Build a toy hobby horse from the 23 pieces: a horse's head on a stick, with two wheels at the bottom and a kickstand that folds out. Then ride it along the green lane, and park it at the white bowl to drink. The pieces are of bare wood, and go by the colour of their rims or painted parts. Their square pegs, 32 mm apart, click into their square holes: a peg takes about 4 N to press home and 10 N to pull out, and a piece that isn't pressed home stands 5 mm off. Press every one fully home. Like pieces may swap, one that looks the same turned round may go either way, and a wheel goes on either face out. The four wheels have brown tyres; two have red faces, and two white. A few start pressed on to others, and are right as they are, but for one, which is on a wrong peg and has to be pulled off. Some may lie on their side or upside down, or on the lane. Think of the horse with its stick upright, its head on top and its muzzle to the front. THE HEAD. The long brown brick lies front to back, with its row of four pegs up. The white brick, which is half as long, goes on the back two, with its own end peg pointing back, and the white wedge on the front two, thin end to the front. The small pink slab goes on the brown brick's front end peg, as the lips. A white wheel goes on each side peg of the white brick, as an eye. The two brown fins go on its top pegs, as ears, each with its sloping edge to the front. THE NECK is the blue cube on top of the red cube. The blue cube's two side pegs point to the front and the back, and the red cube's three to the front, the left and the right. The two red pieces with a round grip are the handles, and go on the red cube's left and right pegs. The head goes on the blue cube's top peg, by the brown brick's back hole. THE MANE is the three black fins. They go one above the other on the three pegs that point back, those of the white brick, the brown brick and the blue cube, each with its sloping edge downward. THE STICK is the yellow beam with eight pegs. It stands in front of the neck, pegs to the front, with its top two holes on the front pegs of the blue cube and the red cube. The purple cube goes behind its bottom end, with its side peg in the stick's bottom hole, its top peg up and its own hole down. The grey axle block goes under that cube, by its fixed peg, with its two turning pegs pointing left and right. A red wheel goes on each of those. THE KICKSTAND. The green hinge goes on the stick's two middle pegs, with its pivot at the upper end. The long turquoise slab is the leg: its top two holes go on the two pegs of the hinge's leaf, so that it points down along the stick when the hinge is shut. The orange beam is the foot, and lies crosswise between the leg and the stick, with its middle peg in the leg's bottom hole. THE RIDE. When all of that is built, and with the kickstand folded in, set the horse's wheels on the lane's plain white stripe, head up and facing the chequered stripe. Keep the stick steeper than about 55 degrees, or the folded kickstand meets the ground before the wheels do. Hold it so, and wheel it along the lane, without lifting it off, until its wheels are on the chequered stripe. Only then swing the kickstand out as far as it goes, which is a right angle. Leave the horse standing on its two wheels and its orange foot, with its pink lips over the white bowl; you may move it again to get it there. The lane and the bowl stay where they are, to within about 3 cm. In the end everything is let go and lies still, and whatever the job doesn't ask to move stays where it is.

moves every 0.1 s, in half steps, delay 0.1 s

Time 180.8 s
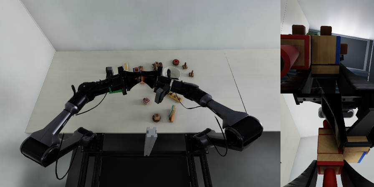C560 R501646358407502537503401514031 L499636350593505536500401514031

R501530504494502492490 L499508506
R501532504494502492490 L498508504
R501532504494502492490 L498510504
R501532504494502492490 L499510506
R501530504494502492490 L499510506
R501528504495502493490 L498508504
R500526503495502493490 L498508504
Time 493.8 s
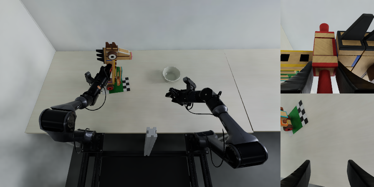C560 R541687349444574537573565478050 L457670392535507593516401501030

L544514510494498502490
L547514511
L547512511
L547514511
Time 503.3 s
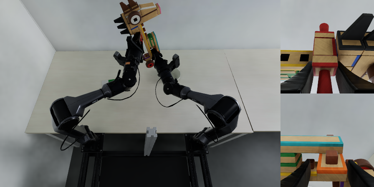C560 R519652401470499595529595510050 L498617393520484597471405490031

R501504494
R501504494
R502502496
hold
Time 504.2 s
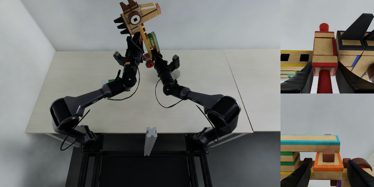C560 R519653400470499596529595509050 L498617393520484597471405490031

R500498500500500500460
R500498500500500500465
R500500500500498500470
R499500498500498500470
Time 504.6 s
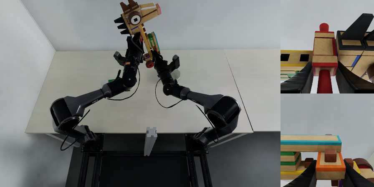C560 R519652400471499596529595510031 L499617393520484597471405490031

R499500498500500500470
R507498503501500492490
R513498505504500482490
R525494507509500471490
R531490510511500463490
R538482512514502454490
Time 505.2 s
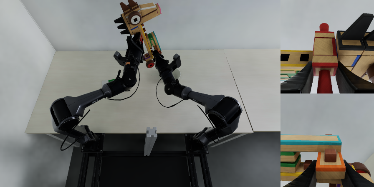C560 R522652401470499595540591513031 L499617393520484597471405490031

R544476513516502447490
R548468515519502437490
R550462516522502431490
R548454515522502428490
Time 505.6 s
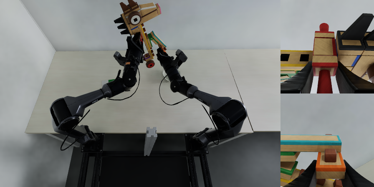C560 R529648403470500595566572521031 L499617393520484597471405490031

R544448513522502428490
R537444511522502428490
R533440511522504428490
R526438509522504428490
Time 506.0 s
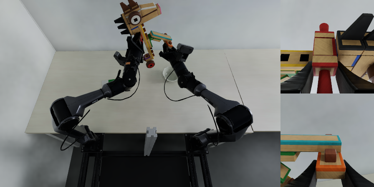C560 R536640405470500595588539528031 L499617393520484597471405490031

R522436507522502431490
R515440504520502434490
R510442503519502440490
R506448501516502447490
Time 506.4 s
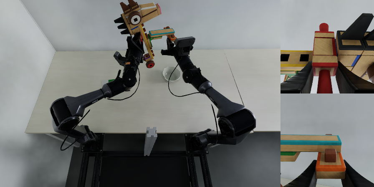C560 R539631406470500595595501530031 L499617393520484597471405490031

R502452499514502454490
R498460497511502460490
R493464497512500465490
R493470497509500471490
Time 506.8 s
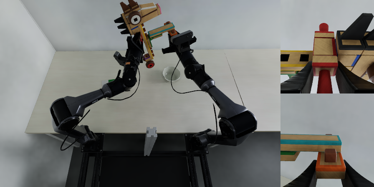C560 R539625406470500596593479529031 L499617393520484597471405490031

R493472497508500477490
R493478497504500482490
R495480496504500485490
R496484498503498490490
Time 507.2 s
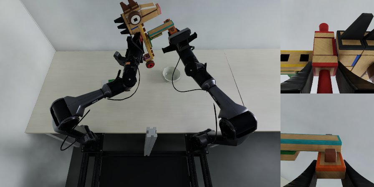C560 R539622406471500596590467528031 L499617393520484597471405490031

R496488498503498493490
R494490499
R493490497
R494490499
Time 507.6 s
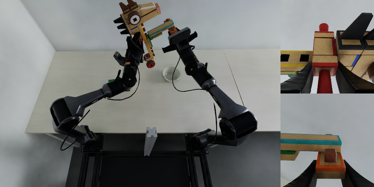C560 R539621406471500596590465528030 L498617393520484597470405490031

R494490499
R496492498
R496496498
R497498500
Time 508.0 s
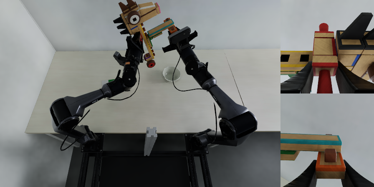C560 R539620406470500595589464528031 L498616393520484597470405490031

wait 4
R497500500502500499518
R497500500502500499518
R499500498500500500513
R506500501497502507500 L502502499498502494490
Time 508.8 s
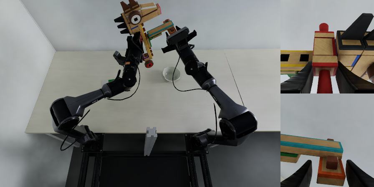C560 R537620405469500595587459529047 L498617393520484597474404489031

R507500503499502508500 L502502499497502492490
R507500503499502508500 L500502500498502494490
R510502490497502507500 L500500500498502494490
R515504480 L500498500498500494490
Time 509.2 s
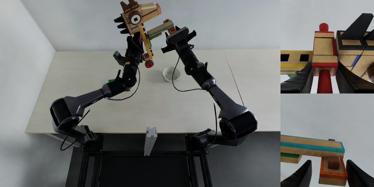C560 R537620405469500595588462529047 L498617393520484597472405490031

R525508455497502502500 L498498504500500497490
R529516438 L493498507
R547528445486502505500 L482498533507496507490
R559540458476502512500 L470496558513492515490
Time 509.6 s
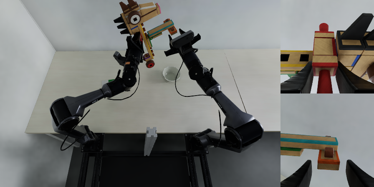C560 R542619396470500595589464528047 L498617394520483597471405489031

R574544472473506514500 L462504578515490521490
R581542477474510516500 L459508588512490524490
R599522481486520515500 L470518590508496521490
R616502484496530512500 L481524587506500518490
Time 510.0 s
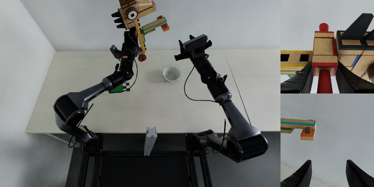C560 R556622392476508597593474525047 L491621409518481597485403484031

R629478482511538502500 L494530578504506517490
R637464479520544493500 L504532571506508518490
R636460470522548482500 L509532565508510529490
R633460462520548473500 L508532560512512538490
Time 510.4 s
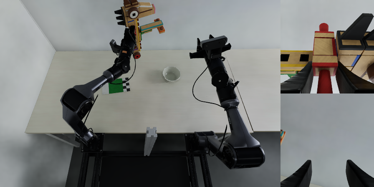C560 R578616388499499600596473500047 L492631422525485596497401486031

R607474461514540471500 L510538549511516546490
R582488464508532473500 L513544540511518551490
R551506476502522482500 L523550525508518549490
R532518482499514488500 L534554513505520545490
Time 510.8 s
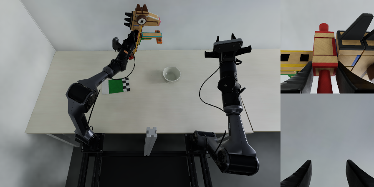C560 R593611382517490598590460480047 L495646430541497591526405485031

R513526491497506495500 L542558500502520540490
R504530495 L549558492501522539490
R497534500496500501500 L547558486500520534490
R491536501496498505500 L544560483500520534490
